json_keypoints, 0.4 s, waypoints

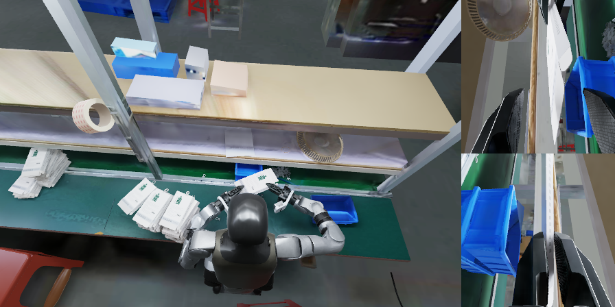R 284 -104 194, 50 87 -2, 1 2 100, 7. L 252 8 196, 65 -76 0, -1 -1 -100, 47. Camera -176 48 1125, 55 2 -83, 6 -100 2
{"right": {"points": [224.1, -207.9, 196.6, 283.8, -104.2, 180.8, 284.1, -103.7, 207.6]}, "left": {"points": [173.7, 99.5, 195.7, 251.4, 8.1, 162.4, 251.9, 8.6, 229.2]}}

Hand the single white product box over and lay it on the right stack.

{"right": {"points": [224.2, -208.0, 196.5, 284.0, -104.2, 184.3, 284.2, -103.9, 204.3]}, "left": {"points": [179.5, 92.7, 195.5, 256.9, 1.1, 183.7, 257.1, 1.1, 206.0]}}
